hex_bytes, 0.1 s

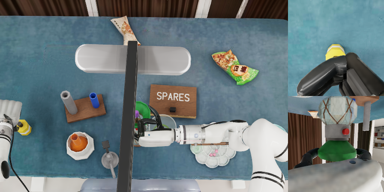R -19 977 381, -49 25 83, -86 1 -51, 85, tips -2 81 136, -11 156 146, -18 70 92, -34 75 80, -51 77 69. L -452 1118 409, 0 100 0, -1 0 100, 37, tips -1 95 122, 17 128 147, 20 69 88, 37 74 78, 53 77 69. Camera 1209, 0 91 42, 100 0 0

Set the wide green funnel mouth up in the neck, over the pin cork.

7FD7FF80580180B7FA4EB800800800800800800800800800800800800800800800800800800800800800A97800800800800800800800800800800800800800800800
